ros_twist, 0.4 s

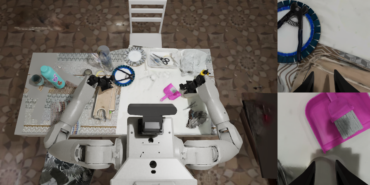R 480 -319 75, -9 36 -93, 98 18 -3, 29. L 502 257 122, 17 -52 -84, -96 -28 -2, 30. Camera -15 51 1409, 34 0 -94, 1 -100 1

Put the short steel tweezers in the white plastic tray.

right_twist: {linear: {x: -0.102, y: -0.073, z: -0.026}, angular: {x: 0.07, y: -0.01, z: 0.32}}
right_gripper: {position: 0.031}
left_twist: {linear: {x: 0.000, y: 0.000, z: 0.000}, angular: {x: 0.00, y: 0.00, z: 0.00}}
left_gripper: {position: 0.031}
